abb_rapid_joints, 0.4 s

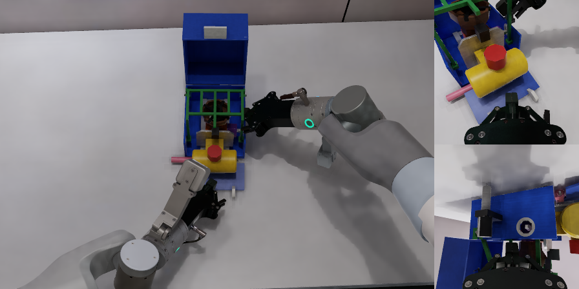R joints 91 23 -127 -47 -88 -5 -40, 650 -125 87, 41 65 -64, -84 54 0, 0. L joints -59 33 91 -96 -78 13 33, 527 -48 42, 72 -51 -47, -58 -81 -1, 0. Camera 114 -25 1039, 45 -4 -89, -9 -100 0
T_ROB_R: MoveAbsJ [91.5,22.7,-127.4,-46.7,-87.5,-5.2,-39.7], vmax, fine, tool0;
T_ROB_R: g_MoveTo 0.0;
T_ROB_L: MoveAbsJ [-58.5,32.8,90.7,-96.4,-77.5,13.3,32.5], vmax, fine, tool0;
T_ROB_L: g_MoveTo 0.0;

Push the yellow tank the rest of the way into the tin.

T_ROB_R: MoveAbsJ [90.0,22.0,-127.5,-45.3,-87.7,-4.2,-39.8], vmax, fine, tool0;
T_ROB_L: MoveAbsJ [-59.6,30.8,90.1,-92.0,-77.9,13.7,29.8], vmax, fine, tool0;
